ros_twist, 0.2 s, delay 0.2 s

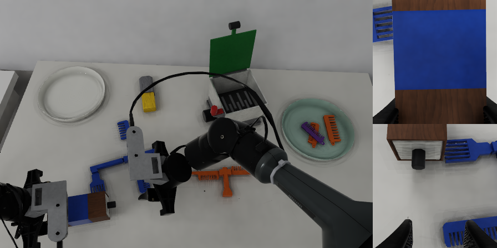R 282 133 84, -8 61 -79, 97 23 8, 41. L 218 311 68, 12 -23 -97, -96 -26 -6, 52. Camera 89 31 688, 50 4 -86, 7 -100 0

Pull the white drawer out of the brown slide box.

right_twist: {linear: {x: 0.000, y: 0.000, z: 0.000}, angular: {x: 0.02, y: -0.01, z: 0.00}}
right_gripper: {position: 0.042}
left_twist: {linear: {x: 0.001, y: -0.003, z: -0.054}, angular: {x: -0.03, y: 0.01, z: 0.00}}
left_gripper: {position: 0.011}
